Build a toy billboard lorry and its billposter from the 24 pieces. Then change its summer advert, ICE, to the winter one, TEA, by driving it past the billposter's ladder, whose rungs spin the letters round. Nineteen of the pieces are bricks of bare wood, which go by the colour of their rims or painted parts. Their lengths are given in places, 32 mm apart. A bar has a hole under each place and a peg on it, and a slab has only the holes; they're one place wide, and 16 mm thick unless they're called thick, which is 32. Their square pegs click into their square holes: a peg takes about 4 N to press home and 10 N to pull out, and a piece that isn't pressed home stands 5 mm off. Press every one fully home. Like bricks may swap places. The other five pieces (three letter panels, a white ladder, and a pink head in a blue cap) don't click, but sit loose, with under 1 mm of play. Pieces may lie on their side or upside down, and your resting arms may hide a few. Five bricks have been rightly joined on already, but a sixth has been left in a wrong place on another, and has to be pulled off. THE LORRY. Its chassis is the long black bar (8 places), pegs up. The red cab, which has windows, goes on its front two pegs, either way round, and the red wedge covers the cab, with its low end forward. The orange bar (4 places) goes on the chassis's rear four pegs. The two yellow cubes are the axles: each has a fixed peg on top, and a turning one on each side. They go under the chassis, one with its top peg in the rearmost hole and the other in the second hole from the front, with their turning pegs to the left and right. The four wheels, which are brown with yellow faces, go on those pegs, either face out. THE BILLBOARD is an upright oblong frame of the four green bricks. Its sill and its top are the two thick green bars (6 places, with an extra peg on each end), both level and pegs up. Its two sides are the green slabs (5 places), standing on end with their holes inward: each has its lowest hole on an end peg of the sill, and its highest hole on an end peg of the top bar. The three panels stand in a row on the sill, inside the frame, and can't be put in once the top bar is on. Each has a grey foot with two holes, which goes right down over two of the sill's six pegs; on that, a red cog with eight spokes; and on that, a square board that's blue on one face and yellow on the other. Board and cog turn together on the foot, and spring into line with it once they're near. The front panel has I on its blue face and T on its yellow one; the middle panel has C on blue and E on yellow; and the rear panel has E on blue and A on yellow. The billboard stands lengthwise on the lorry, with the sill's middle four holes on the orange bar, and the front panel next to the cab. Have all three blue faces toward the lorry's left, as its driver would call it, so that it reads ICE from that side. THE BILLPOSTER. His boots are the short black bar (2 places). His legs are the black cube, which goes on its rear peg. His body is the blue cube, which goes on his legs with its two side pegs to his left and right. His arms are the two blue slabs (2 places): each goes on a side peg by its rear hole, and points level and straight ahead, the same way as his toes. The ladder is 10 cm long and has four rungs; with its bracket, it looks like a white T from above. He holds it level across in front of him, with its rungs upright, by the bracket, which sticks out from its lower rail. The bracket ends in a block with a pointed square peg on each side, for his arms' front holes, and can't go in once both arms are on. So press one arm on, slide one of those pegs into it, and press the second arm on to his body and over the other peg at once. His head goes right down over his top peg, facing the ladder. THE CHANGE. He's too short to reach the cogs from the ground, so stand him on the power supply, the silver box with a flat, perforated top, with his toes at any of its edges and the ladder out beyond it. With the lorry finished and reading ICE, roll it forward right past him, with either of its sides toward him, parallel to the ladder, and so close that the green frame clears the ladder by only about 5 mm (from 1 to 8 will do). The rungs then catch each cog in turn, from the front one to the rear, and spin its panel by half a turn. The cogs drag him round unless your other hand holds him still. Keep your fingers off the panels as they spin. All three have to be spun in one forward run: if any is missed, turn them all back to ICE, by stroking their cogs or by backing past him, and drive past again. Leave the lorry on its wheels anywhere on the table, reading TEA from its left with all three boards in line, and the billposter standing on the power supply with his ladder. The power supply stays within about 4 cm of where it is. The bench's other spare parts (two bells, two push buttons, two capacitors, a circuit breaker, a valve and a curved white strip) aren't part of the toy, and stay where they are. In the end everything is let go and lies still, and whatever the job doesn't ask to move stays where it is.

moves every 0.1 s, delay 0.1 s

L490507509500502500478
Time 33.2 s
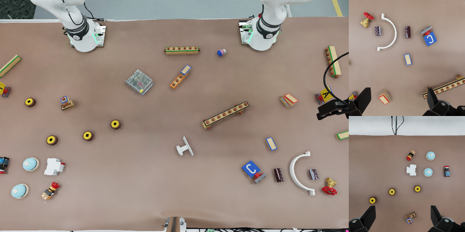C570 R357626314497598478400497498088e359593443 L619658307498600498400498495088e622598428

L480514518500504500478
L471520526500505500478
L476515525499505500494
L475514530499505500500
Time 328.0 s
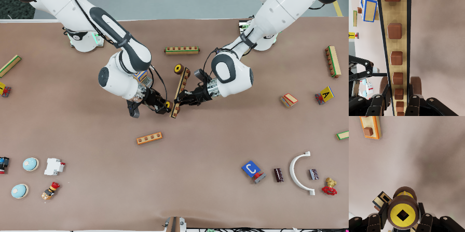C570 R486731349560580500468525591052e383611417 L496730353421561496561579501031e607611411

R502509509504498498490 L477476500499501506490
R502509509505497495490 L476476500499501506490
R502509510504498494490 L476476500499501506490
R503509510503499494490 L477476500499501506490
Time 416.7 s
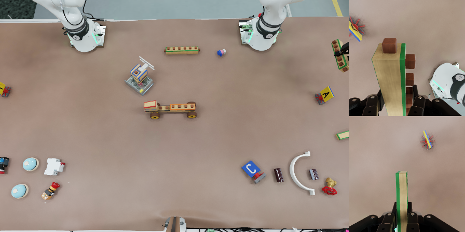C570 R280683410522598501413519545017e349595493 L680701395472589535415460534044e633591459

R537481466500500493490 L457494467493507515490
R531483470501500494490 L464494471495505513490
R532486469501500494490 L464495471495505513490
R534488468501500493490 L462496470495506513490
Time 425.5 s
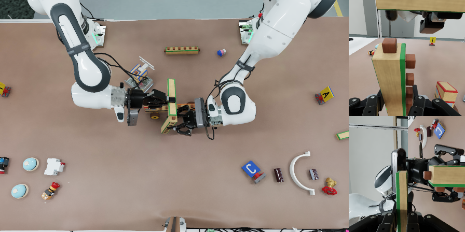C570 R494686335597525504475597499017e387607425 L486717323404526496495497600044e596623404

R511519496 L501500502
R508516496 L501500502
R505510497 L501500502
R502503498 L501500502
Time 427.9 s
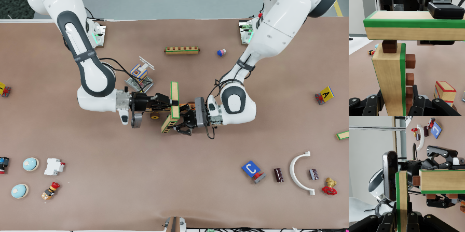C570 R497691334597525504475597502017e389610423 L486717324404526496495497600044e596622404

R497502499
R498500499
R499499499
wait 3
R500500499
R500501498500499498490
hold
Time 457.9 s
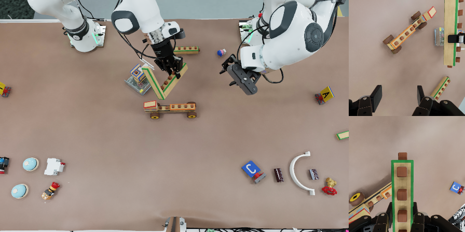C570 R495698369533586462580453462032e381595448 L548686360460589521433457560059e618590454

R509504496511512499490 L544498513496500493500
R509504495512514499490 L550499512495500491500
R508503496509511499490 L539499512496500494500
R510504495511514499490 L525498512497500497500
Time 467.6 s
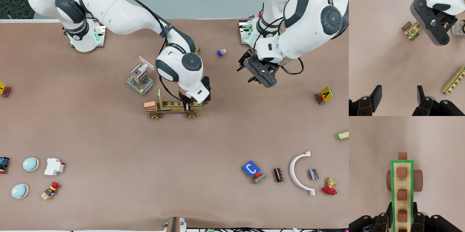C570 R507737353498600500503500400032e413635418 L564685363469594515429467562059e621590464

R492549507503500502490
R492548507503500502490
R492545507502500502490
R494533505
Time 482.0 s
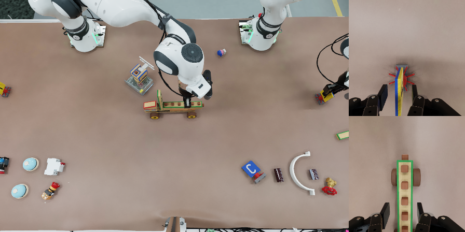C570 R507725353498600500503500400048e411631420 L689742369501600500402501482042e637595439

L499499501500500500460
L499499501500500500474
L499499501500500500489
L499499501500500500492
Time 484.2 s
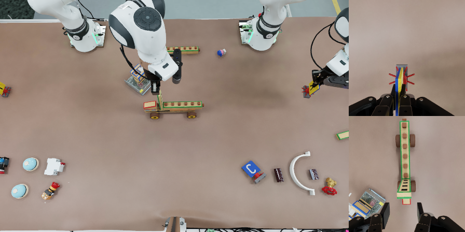C570 R474689352497600500501500400048e388604433 L651709364499600499402499520008e624590469

R454498503 L458485502501512498492
R462498502 L465488502501510498492
R461497502500498498500 L464491502500511499492
R460497502500497498500 L462492501500511499492
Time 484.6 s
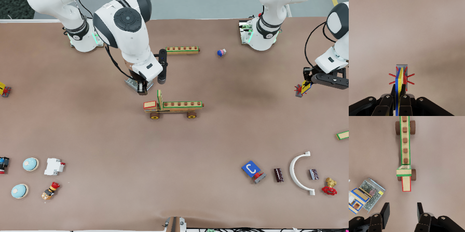C570 R462690352497600500501500400048e382599438 L640705363500600499405500531008e623590473

R456497502499497498500 L456493501500513500492
R464496502499497499500 L462495501501511500492
R462496502499497499500 L460496501501511501492
R461495503499497499500 L459497500501512501492
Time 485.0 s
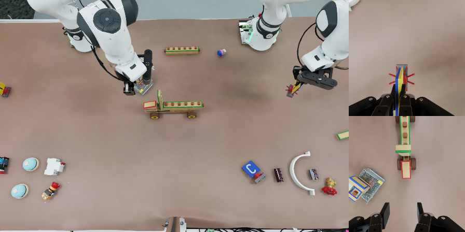C570 R448690352498600500500500400048e376595443 L628704363501600499410501543008e622590474

R457496501499497499500 L454497499501513501492
R465496501499497499500 L462497499501511501492
R464498501499497499500 L460497497501511501492
R464499501499497499500 L458497496501512501492
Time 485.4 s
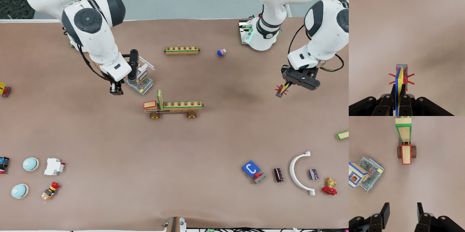C570 R436690352498600500500500400048e371593448 L616704363501600499416501554008e622590474

R460501500500497499500 L453498494501514501492
R467500500500497499500 L461499494501511501492
R472509499499497498500 L459500493501511501492
R477519499499497498500 L458502491502512501492
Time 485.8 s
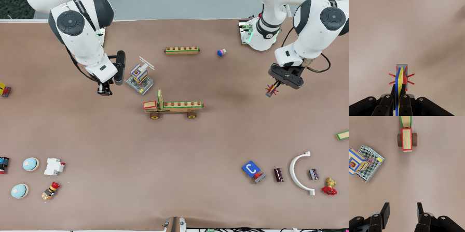C570 R426692352498600501500501400048e368592452 L605703363501600498422502563008e622590474

R477528500499497499500 L452502489502514501492
R482524500499497499500 L459503489502511501492
R486527499499497500500 L457504488502511501492
R490530498499496499500 L455504488502512501492
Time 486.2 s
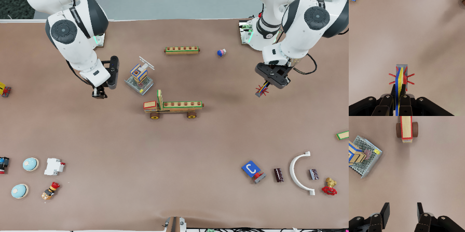C570 R419700353499600501500501400048e367592453 L594702362501600498430502572008e621590472

R492536497499496499500 L450504488502513501492
R495530495499496500500 L458504489502511501492
R499520494500497500500 L456504489502511501492
R502508492500496500500 L455504488502512501492
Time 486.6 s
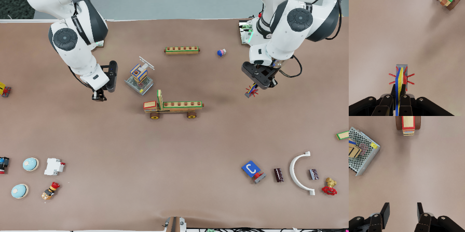C570 R415711355499600500500500400048e367592452 L581703361501600498441502580008e619590466

R504500490499496500500 L450504488502514501492
R504497490499496500500 L457504489502511501492
R504497490499496500500 L456505489502511501492
R504497491499496500500 L454505488502512500492
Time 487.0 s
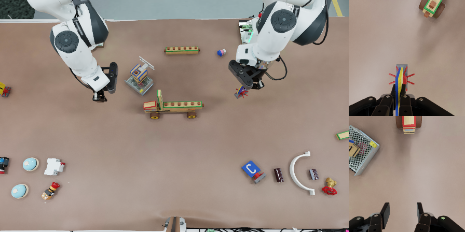C570 R415712355499600500501500400048e367592451 L568702359500600498451502587008e617590461

R504498491 L450504488502514500492
R504498492 L458504489502511500492
R504499494 L458505489502512499492
R503501496 L458505488502513499492
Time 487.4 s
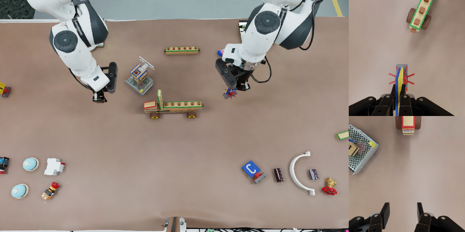C570 R415711353500600499503499400048e367592451 L557702358499600498460501592008e615590456

R501502499 L454505488502514498492
R500501500 L462505489502511498492
L460506488501512497492
R498499501 L458506487501513497492
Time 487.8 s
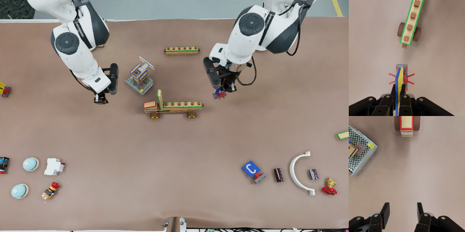C570 R416712352500600499503499400048e368592449 L545702357498600499471501596008e612592450

R498498502 L454506487501514497492
R498499502 L461506488501512498492
R498499502 L460508488501512498492
R498499502 L463509488501511498492
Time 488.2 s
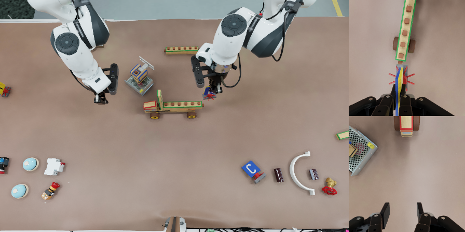C570 R416712352500600499503499400048e368592449 L532702356498600499485501599008e608594443

R498499502 L464509488501511497492
R498499502 L467509489501510497492
R498498501 L471509490501508497492
R498498501 L480513490501506498492
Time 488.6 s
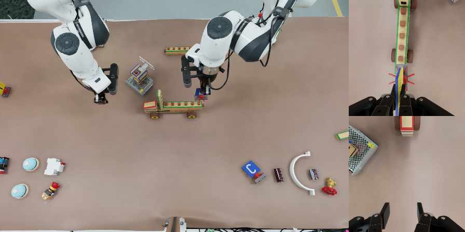C570 R416712352500600500503500400048e368592449 L523703355498600499493501600008e605596438

R499498501 L488516491501504498492
R499498501 L494518492501502498492
R499498501 L496518493
L496517492
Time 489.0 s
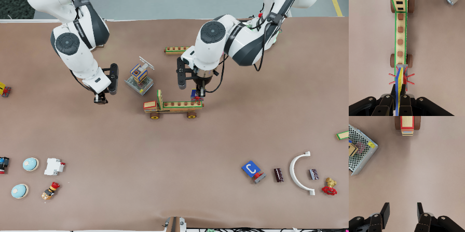C570 R416712352499600500504500400048e368592449 L520706355498600501497499600008e603598434

L495516492
L495517491
L494514491
L495512492
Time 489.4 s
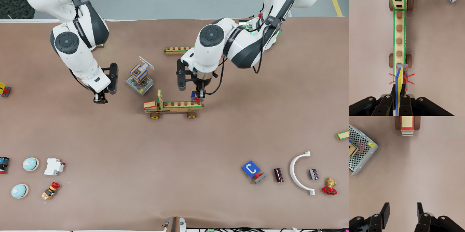C570 R416711352499600500504500400048e368592450 L520708355499600501497499600008e602598433

L495510492
L495509492
L495508492
L495508492
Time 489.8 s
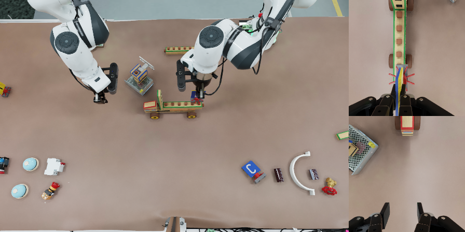C570 R416711352499600500504500400048e368592450 L520709354499600501497499600008e602599432

L495508494
L496506495
L498504497
L500501498
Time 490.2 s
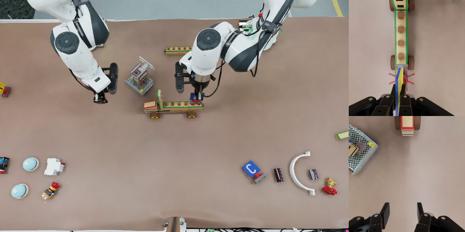C570 R416711353499600500503500400048e368592450 L519711353499600500498500600008e601600431

L501498499
L502497500
L502498501
L502498502
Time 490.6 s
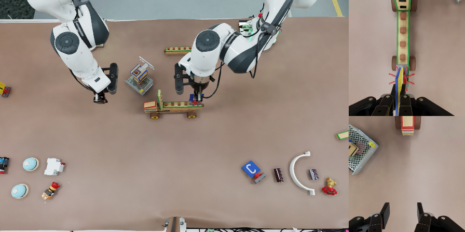C570 R416711353499600500503500400048e368592450 L518711352499600500497500600008e600600430

L502499502
L502499502
L502499502
L502499502
L503499502
L503500501500501499492
L503502501
L503502501
L502502502
L502502502
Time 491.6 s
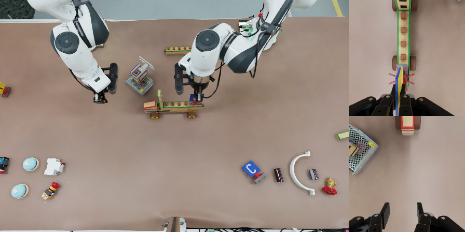C570 R416711353499600500503500400048e368592450 L519711352500600500498500600008e600600430

L502502502
L502502502
L502502502
L502501502
L501501501
hold
L501501501
L501502501
L501502500
hold
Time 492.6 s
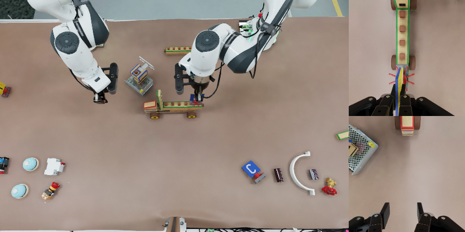C570 R416711352499600500503500400048e368592450 L519712353500600500498500600008e600600430

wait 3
L499502500
L499503499
L499503499
L498502499
L498502499
L498502499
L498502499
L498502499
L498502498
L498501498
L498501498
L499501499
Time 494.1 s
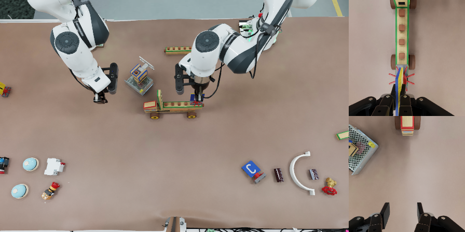C570 R416711352499600500503500400048e368592450 L519712353501600500498500600008e600600430

hold
L499502499
L499502499
hold
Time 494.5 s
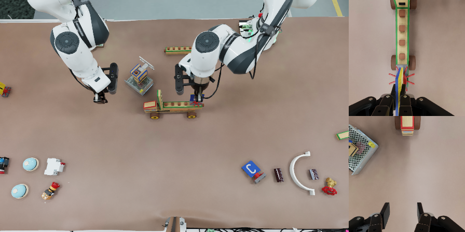C570 R416711352499600500503500400048e368592450 L519713353500600500498500600008e600601430

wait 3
L500500500
L500501500
L500502500
L500502500
L500504500
L500505500
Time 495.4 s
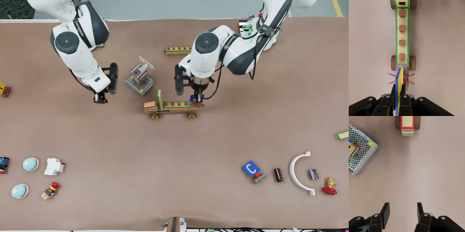C570 R416711352499600500503500400048e368592450 L519713352500600500498500600008e600601429

L500505500
L500506501
L500505501
L500504501
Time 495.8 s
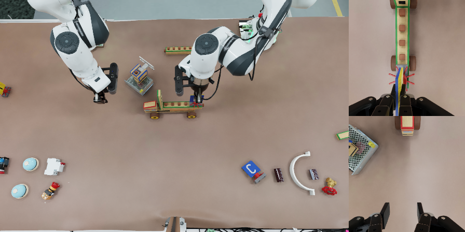C570 R416711352499600500503500400048e368592450 L519715352500600500498500600008e600601429

L500502501
hold
hold
hold
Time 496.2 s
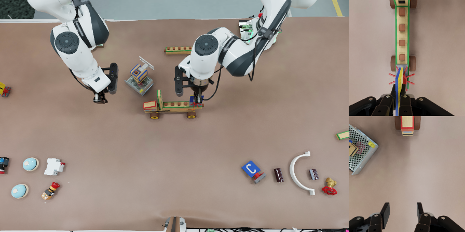C570 R416711352499600500503500400048e368592450 L519715352500600500498500600008e600601428

hold
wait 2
L501499501500500500516
L501499501500500500516
L501499501500500500516
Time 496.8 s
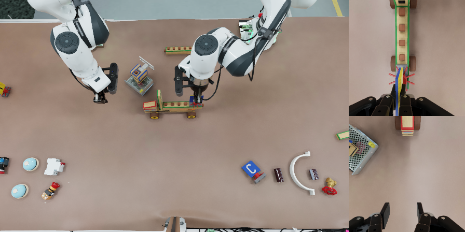C570 R416711353499600500503500400048e368592450 L519715352500600500499500600013e600601428

L501499501500500500506
R485500502500505500495 L501491500
R471500505500509500495 L501483500
R457500508500513500495 L501475500
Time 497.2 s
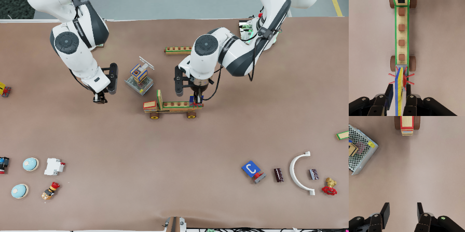C570 R414712353499600500500500400043e367592451 L519715352500600500499500600024e600601429

R462499508500511500500 L501475501
R459498509500511500500 L501472502
R458498509499512499500 L501471503
R454499510499514499500 L500469504
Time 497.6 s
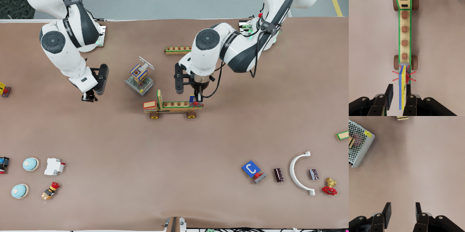C570 R402712355499600501489500401043e364591455 L519709351500600498498502600024e601600431

R462499508499511499500 L500474505
R461499508499511500500 L499481506503500500500
R459498508499512500500 L498488507503500501500
R454498509499514500500 L497493507504500501500
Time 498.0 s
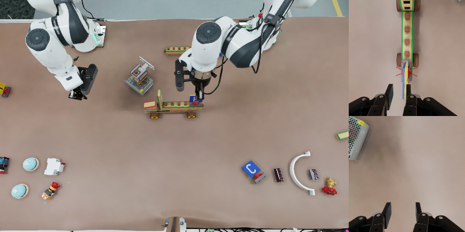C570 R392712357499600500479500402043e361590460 L519704351501600496498504600024e602599433

R461498507499511500500 L497495507504500501500
R460498507499512500500 L497495507504500501500
R458498508499512500500 L498495507504500501500
R453498508499514500500 L498495506503501501500
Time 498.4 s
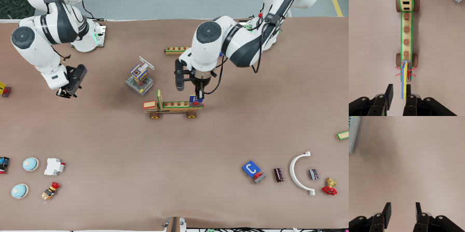C570 R379712360500600501465501406043e358590464 L519704352500600498497502600024e602599433

R461498506499511500500 L499495503
R460497507499512501500 L500497501
R459497508499512501500 L501498499
R453497509499514501500 L502499499
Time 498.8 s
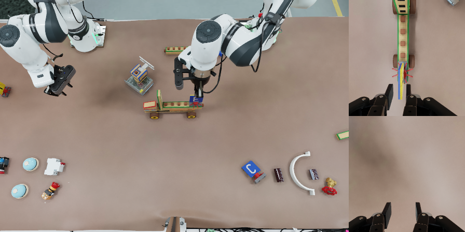C570 R369712362500600501456501410043e356590468 L518703353500600500498500600024e602599433

R461497507499511500500
R459497507499512500500
R458496508499512500500
R453497508499514501500
